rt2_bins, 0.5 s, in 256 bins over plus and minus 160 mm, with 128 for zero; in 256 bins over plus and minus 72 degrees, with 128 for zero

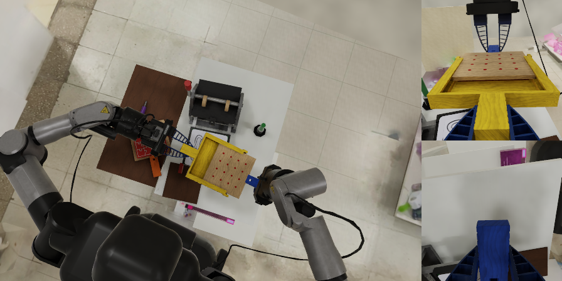R 340 -229 156, 0 18 -98, -100 2 1, 29. L 342 18 201, -1 -98 -20, -100 1 0, 29. Camera 228 -119 1245, 16 8 -98, 41 -91 0

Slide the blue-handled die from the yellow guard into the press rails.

0 128 118 126 128 128 128 255 128 137 130 128 128 128 255
